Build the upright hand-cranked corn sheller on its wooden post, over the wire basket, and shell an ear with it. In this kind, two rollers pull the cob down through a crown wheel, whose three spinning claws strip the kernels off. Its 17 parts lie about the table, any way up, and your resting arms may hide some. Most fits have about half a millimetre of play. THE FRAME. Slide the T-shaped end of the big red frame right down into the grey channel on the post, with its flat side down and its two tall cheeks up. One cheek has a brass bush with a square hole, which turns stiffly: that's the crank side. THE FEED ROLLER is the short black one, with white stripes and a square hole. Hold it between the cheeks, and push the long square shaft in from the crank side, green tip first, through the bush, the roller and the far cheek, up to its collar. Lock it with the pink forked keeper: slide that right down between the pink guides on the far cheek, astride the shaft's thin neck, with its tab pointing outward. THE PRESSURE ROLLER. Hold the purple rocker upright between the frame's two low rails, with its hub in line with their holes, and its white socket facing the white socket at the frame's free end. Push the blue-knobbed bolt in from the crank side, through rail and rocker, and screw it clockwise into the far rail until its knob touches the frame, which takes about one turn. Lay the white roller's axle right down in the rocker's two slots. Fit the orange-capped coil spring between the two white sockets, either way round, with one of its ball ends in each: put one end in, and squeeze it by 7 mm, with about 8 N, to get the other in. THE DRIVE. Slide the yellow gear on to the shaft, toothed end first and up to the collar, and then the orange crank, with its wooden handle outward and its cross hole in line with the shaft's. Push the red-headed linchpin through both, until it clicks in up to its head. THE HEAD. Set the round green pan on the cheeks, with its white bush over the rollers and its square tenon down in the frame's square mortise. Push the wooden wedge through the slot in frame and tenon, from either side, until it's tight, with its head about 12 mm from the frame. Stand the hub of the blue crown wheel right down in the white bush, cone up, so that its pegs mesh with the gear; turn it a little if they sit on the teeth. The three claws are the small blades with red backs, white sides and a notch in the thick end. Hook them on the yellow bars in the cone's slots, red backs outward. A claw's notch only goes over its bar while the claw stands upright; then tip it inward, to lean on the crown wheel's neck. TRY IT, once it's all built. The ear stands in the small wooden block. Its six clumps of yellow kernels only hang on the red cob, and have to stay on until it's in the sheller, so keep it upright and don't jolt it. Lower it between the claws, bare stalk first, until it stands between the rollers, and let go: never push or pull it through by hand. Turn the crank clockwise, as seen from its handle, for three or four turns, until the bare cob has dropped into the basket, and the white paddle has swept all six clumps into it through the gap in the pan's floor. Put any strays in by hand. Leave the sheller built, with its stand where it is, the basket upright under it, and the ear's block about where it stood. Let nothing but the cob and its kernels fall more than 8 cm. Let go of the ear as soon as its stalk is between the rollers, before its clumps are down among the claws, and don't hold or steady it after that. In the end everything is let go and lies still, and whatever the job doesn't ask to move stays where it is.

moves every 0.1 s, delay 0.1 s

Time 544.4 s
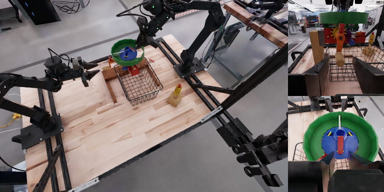C560 R491617395433572481471498596020 L438643380593506537537501407038

L500507500500498501500
L499507500
L500506500500498501500
L499506500500497501500
